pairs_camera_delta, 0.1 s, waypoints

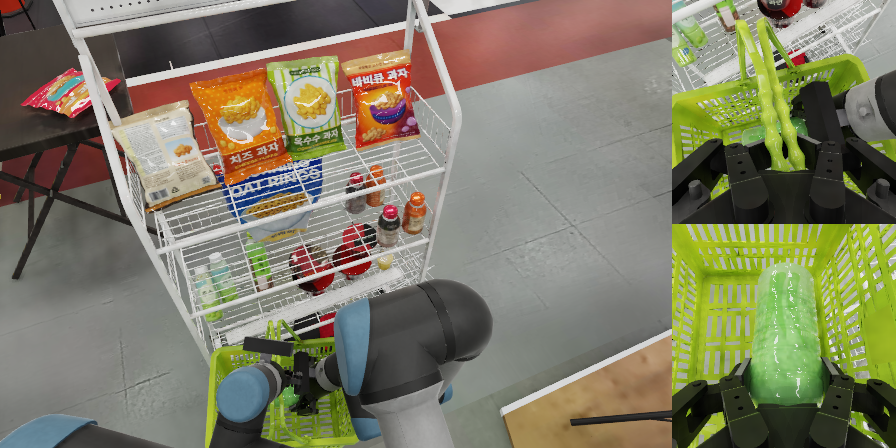R -105 430 1149, -56 52 64, -7 -80 59, 58. L -124 323 978, 7 21 97, 99 11 -10, 0. Camera 1656, -1 -64 -77

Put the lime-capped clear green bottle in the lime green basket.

R: position x=-8 y=+11 z=+9 rotation rx=+0.9 ry=-0.7 rz=-1.5 grip=-40 | L: position x=+0 y=+0 z=+0 grip=+1
